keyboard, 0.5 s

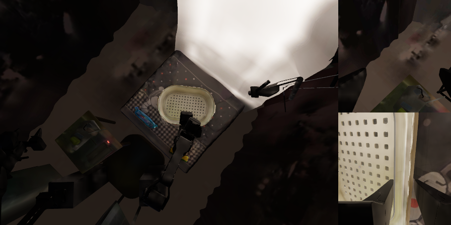R 79 1083 69, 5 89 46, -11 46 -88, 24. L -602 847 23, 0 65 76, 100 0 0, 86. Camera 1119, 0 99 12, 100 0 0

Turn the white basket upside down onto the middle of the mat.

R> d1 f9 w3 x21
